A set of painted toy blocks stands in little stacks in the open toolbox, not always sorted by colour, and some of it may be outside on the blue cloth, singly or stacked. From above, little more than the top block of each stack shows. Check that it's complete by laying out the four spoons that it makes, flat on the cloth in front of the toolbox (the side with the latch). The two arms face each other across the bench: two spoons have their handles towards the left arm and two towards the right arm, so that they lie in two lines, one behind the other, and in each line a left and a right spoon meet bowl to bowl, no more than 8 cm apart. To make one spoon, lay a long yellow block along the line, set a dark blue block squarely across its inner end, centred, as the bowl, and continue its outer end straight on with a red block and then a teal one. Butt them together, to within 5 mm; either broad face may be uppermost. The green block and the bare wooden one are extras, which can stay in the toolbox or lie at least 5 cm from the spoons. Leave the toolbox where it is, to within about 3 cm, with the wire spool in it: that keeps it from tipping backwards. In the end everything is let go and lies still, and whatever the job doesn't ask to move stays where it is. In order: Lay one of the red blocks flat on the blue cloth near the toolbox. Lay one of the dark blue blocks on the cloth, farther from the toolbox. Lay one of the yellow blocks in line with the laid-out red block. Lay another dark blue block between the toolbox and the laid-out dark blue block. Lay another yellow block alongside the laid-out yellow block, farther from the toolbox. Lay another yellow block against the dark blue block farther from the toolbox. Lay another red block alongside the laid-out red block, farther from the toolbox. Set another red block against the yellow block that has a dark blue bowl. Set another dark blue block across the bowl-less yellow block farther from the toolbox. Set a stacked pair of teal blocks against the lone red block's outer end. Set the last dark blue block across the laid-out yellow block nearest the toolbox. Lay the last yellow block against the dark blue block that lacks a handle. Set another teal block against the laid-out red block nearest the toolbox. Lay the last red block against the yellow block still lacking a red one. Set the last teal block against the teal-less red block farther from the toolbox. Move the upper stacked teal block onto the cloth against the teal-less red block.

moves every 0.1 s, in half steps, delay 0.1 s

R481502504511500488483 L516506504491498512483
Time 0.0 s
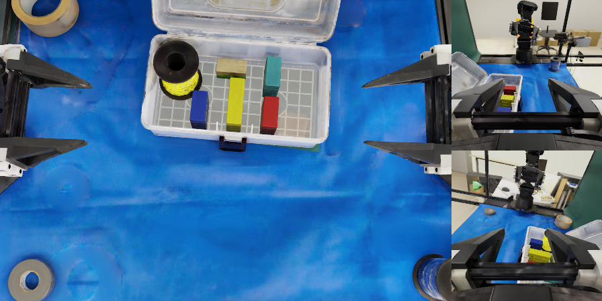C578 R544625287400505499498482598063 L456623286600504500500500400063

R461506508522502476483 L531512509480494524483
R448502513529500472490 L541508511473492529490
R444496512529500472500 L542502514473490529500
R445498514529498472500 L542500514473488527500
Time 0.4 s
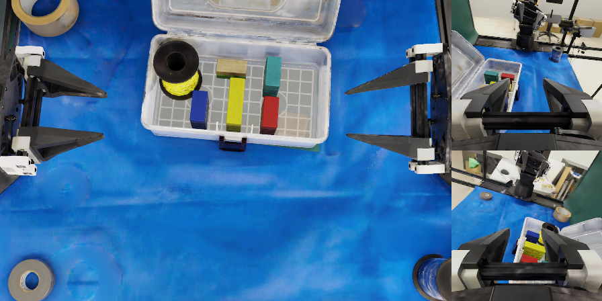C578 R538629288402521500494470595047 L461628287598521502504489401046

R447500515529496472500 L542502516473486527500
R449500515529494472500 L539502517474486525500
R451502516527492471500 L537502517476484525500
R453502516523492470500 L535502516476484525500
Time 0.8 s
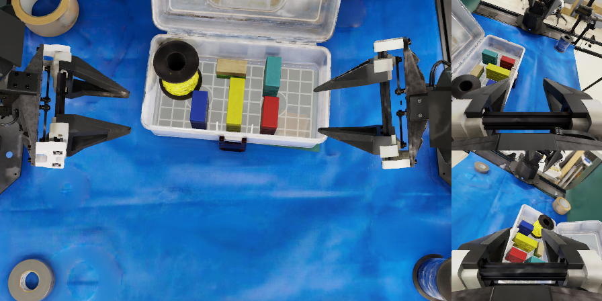C578 R529632290408540503483455587047 L467633290591541504516473405046

R455502517521492472500 L531504517480484526500
R458504515523490472500 L529504519478482524500
R460506515523488472500 L529506519478480524500
R463506516521486472500 L527506518478480524500
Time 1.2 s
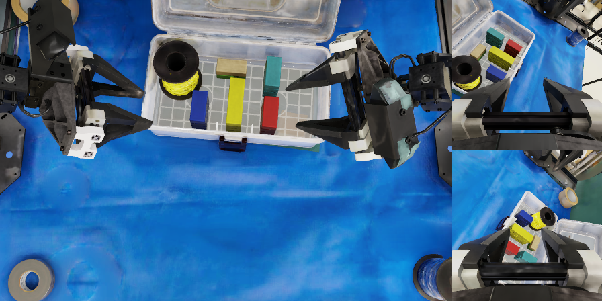C578 R522637292419558504467448579047 L472638293581558506533464413046

R467508517521486472500 L524506520480480524500
R470508516519486471500 L522506519480478524500
R472506514519484471500 L520506519481476522500
R476508515517482471500 L516506518483476523500
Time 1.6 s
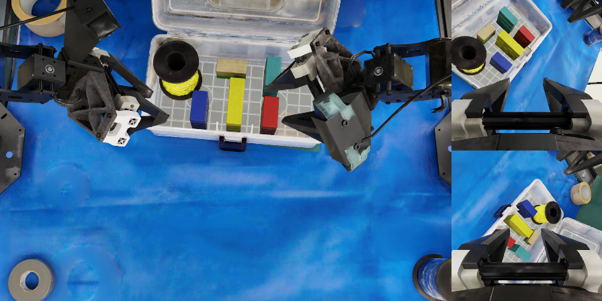C578 R517642295432573506449447568047 L476644296568573507551460424046

R480508516517480471500 L514506520483476523500
R482508514514480473500 L510506519483476523500
R486508515512478472500 L510506519485476523500
R491506514511478472500 L506504518485474523500
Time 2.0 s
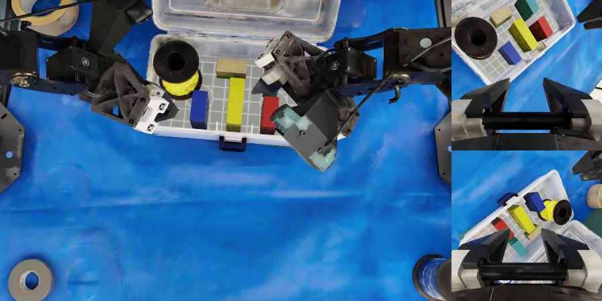C578 R514648297449586506430454555047 L477649299552585507569463438046

R493506513509478471500 L504502517485474523500
R495504511508476473500 L502502517486472524500
R498502510506476473500 L500502516489472522500
R502502509504476472500 L496502516491472523500
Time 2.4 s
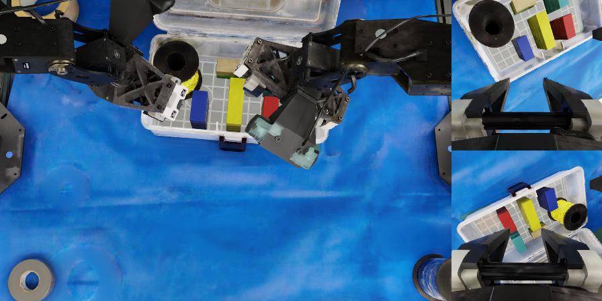C578 R514654299467594504414468541047 L477654301534594505585472455046

R506500508504474472500 L495500515491472523500
R508496508502474474500 L491496514491472523500
R511496507500472473500 L491496514493472523500
R515494507498472473500 L491492512493472521500
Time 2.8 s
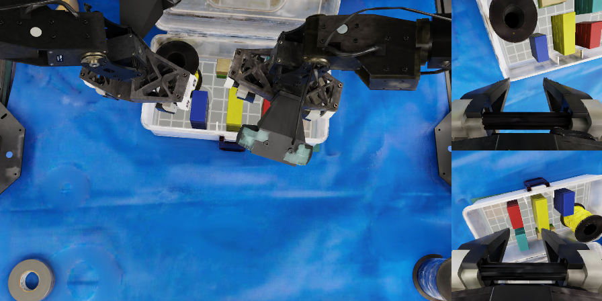C578 R515658300486599502404486525047 L475658303516599503595485472046

R517492506496472472500 L489490512496474520500
R510494502497484485500 L489486512496478518500
R502496500499494496500 L493484511499482514500
R496492499 L496482509500486508500
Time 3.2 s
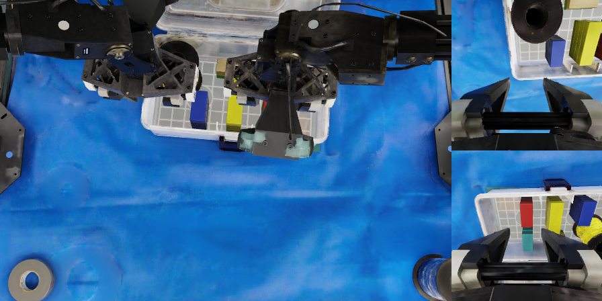C578 R518662301502600500401502513047 L472661305501600500599500487046

R496492499 L501482506500492500500
R498494500 L505478505
R500494498 L507478506
R502498498 L505478503
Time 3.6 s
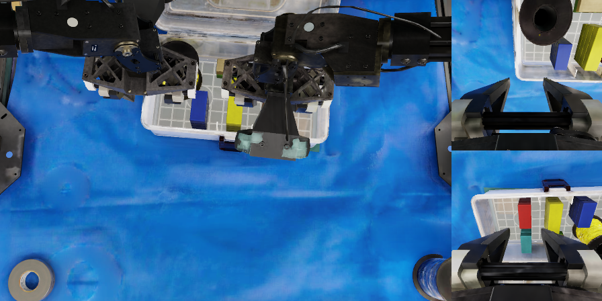C578 R517663301502600500401502513047 L471661305496600499600504492046

R502500498 L505478503
R504494499 L505480503
R504488499 L503484503
R504486499 L502488502
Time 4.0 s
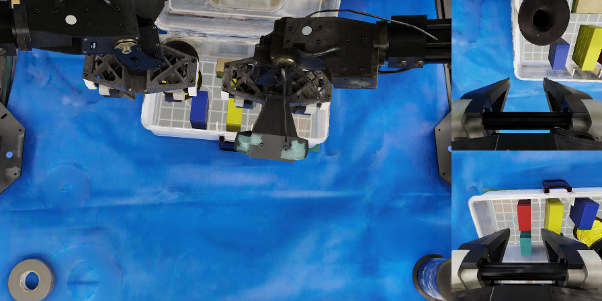C578 R517665301502600500401502513047 L472660306498600500600502492046

R502486498 L502492502
R502486498 L500496502
R502486498
R500486498
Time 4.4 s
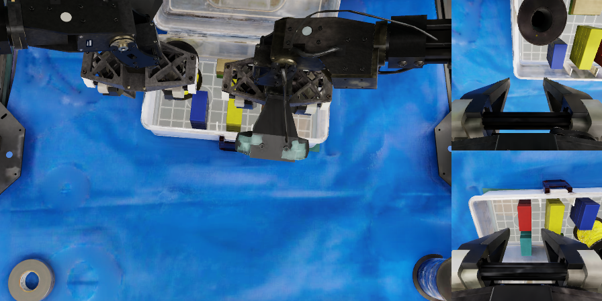C578 R518665301502600500401502512047 L472659306499600500600501492046

R500488498
R500492500
R500496500
hold
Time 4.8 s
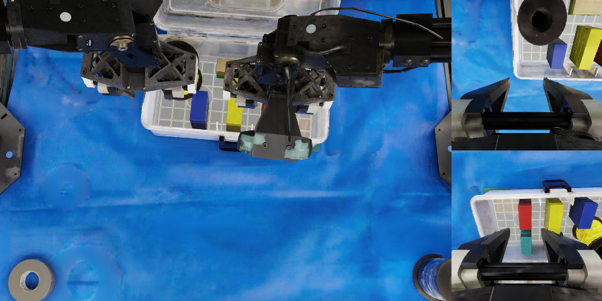C578 R518664301501600500401501512047 L472659306499600500600501492046

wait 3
R505526505500498500505
R508552510500496500505
R506558508
R503558505
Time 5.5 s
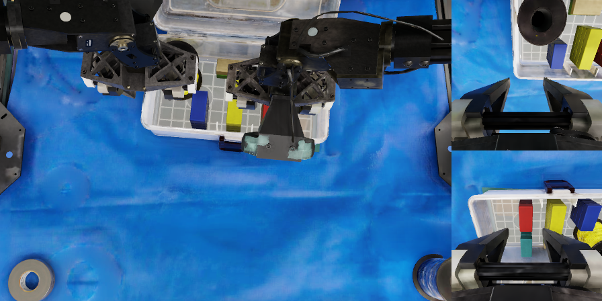C578 R519667302500600500401500510051 L472659306499600500600501492046

R504562501
R502566500
R504558501
R502548500
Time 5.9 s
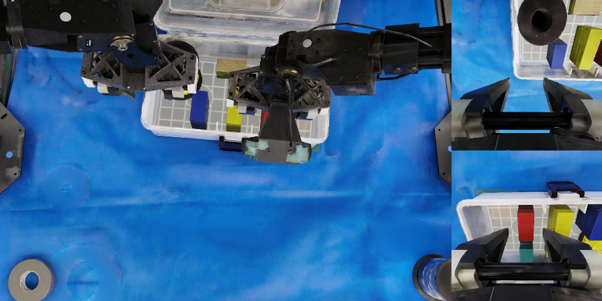C578 R519676302499600500401499510051 L472659306499600500600501492046

R504534499
R504522499
R504516499
R504514501
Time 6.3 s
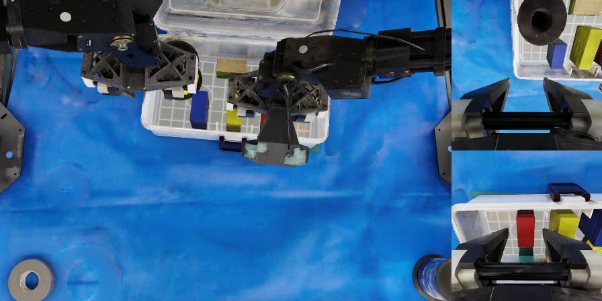C578 R519679302499600500401499510051 L472659306499600500600501492046

R504514501
R504514499
R502512500500500498463
R502508500500500498463
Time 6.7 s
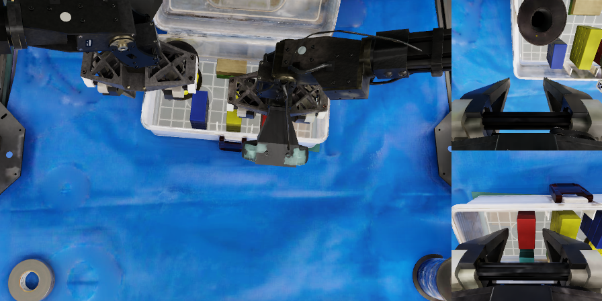C578 R519680302500600500401500510044 L472659306499600500600501492046

R502506500500500500476
R500502500500500500490
R502504500500500498490
R502502500500500500490
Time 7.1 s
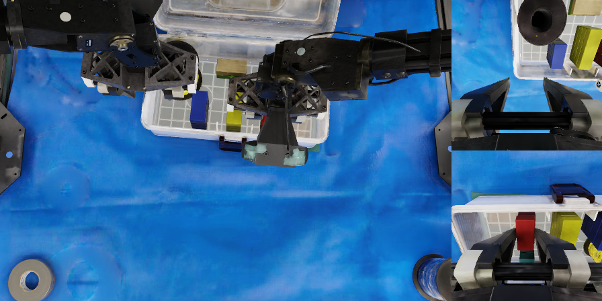C578 R519681302500600500401500510025 L472659306499600500600501492046

R500472500
R498442502
R496416501
R487420503502502509490
R498444489502518509490 L522502501500500500505
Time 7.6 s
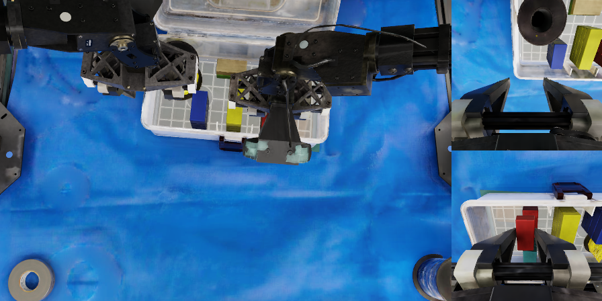C578 R520675302503600499401503510025 L472659306499600500600501492046

R510464476502534509490 L542504503500502498505
R523476460501540506490 L555516502
R530484447501540504490 L560526499
R533488444499540504490 L560530497499504504500
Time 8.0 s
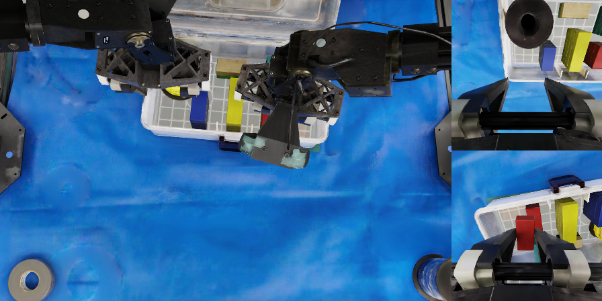C578 R523670299501600500405501532025 L478659307500600500600500492051

R535490444499540504490 L557530494
R535492444500540502490 L547528492
R534492442500540502490 L539530490
R534492442500542502490 L525530491
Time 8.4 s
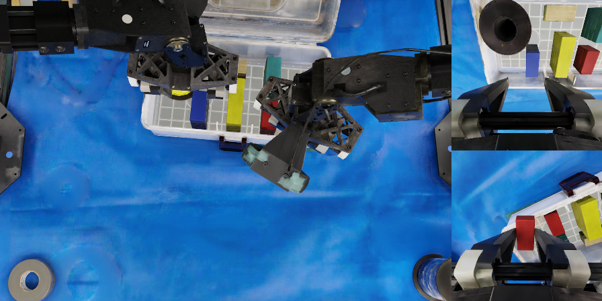C578 R529670290501600500417501556025 L486664308499600500600501491051

R535492444499542504490 L514530493
R536492442499540504490 L508528492
R536492442499540504490 L502530490
R534508442500540502490 L498530489
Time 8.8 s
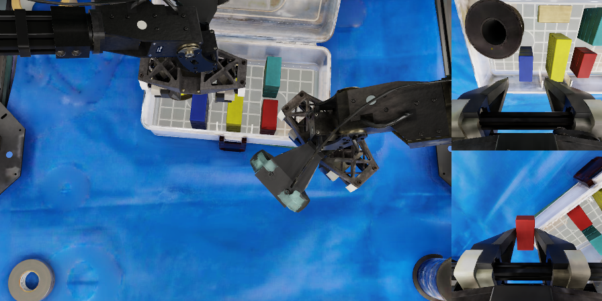C578 R536670282501600500437501577025 L489667308500600500600500491051

R533522444500540502490 L496530491
R532534450500536502490 L494524490499504506500
R529538455500534500490 L494518488
R523536462500532500490 L492516490
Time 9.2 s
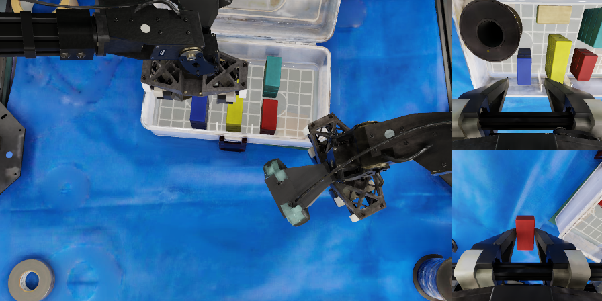C578 R542674274501600500459501591025 L490669308500600500600500491051

R520534468500530500490 L494514490
R516536473502530500490 L494514488
R514534476502528500490 L494514488
R508524483500516500490 L494512492
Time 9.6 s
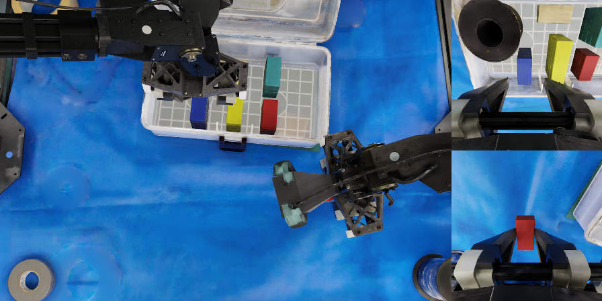C578 R545680269501600500480500598025 L490670308499600500600501491051

R504520491500518500490 L495506495
R501520496500522500490
R501518496500520500490
R501518494502516500490
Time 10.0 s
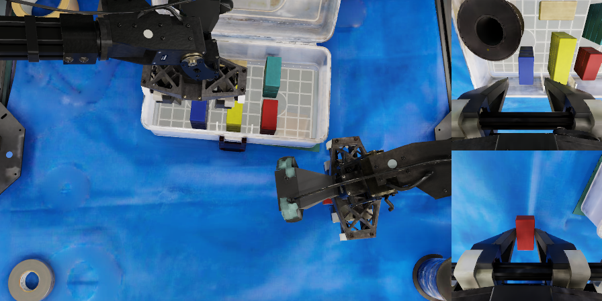C578 R546684269501600500493500600025 L489671307498600500599502490051

R499518496502516500490
R501516496502510500490
R501514496
R501514496
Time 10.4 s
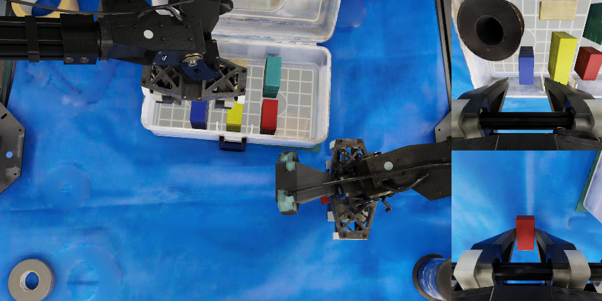C578 R546686269500600500503500600025 L489671307498600500599502490051

R501512494
R501508494
R501504494
R501502496
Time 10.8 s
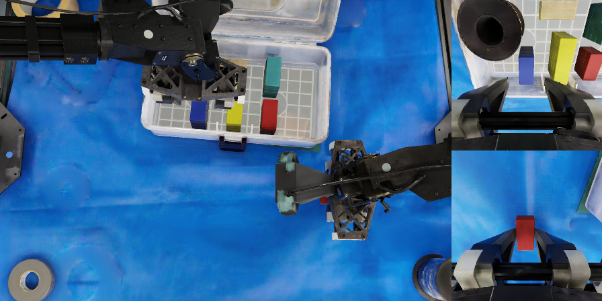C578 R546687269500600500503500600025 L489671307498600500599502490051

R501502496
R501502496
hold
hold
hold
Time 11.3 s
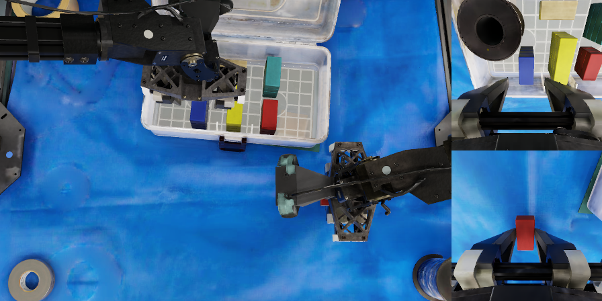C578 R546688268500600500502500600025 L489671307498600500599502490051

hold
R498514498 L498522502
R501528494500498500490 L496546501
R501528494 L498554502
R500522498 L500548502
R500512500 L500528502
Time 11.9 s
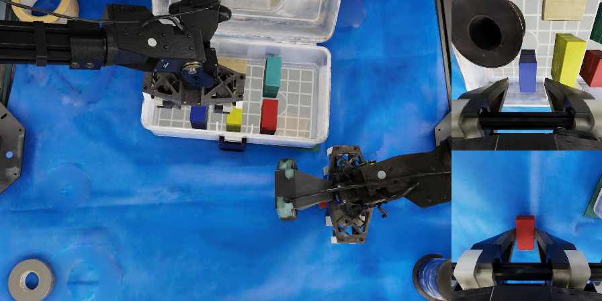C578 R546692267500600501502499600025 L488678307498600500599502490051

R500506500 L500512502
R502504500498498500516 L500504502
R502502502498500500516
R502502502500500500511
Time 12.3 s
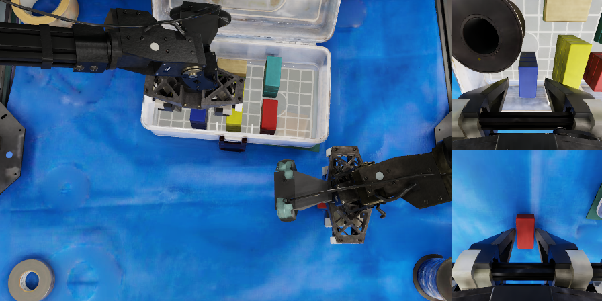C578 R546693267500600500501500600034 L488680307498600500599502490051

hold
R494472501 L500504502500500500463
R490442498499500504500 L500502502500500500463
R480422496498500508500 L500502502500500500476
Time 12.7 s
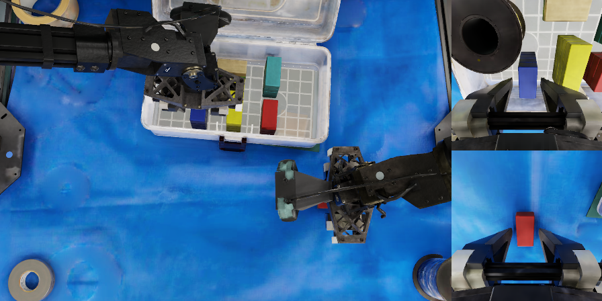C578 R547692267502600501501499600039 L488680307498600500599502490032

R479440495498500510500 L498502500500500500489
R484466496499500506500 L498502500500500500489
R486482497 L500500500500500500489
R486486497
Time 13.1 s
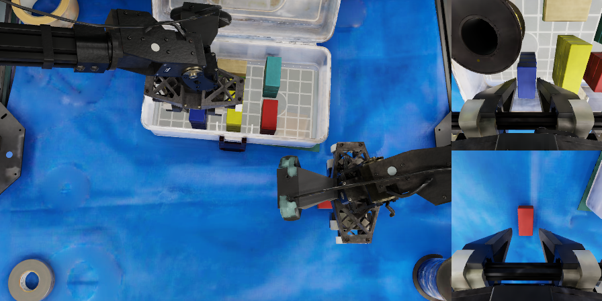C578 R547685267501600500501500600039 L488681307498600500599502489026

R486486497497500505500 L504470501501500496490
R486486497497500505500 L510442502501500494490
R488490497 L512432503502500492490
R494494499 L516412504502500490490
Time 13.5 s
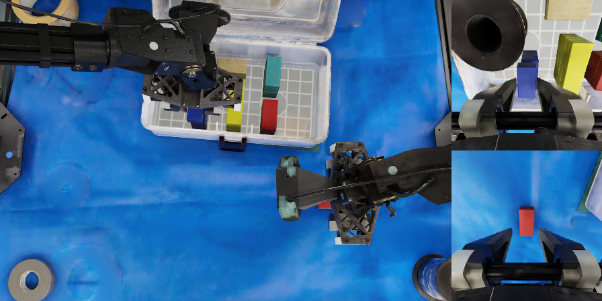C578 R546684267499600500501500600039 L488678307497600500599503489026

R496496501 L514402503502500490490
R502472517500516502512 L511426486502500492490
R507450532500532500512 L509456471501498496490
R507454530500530500507 L509476471
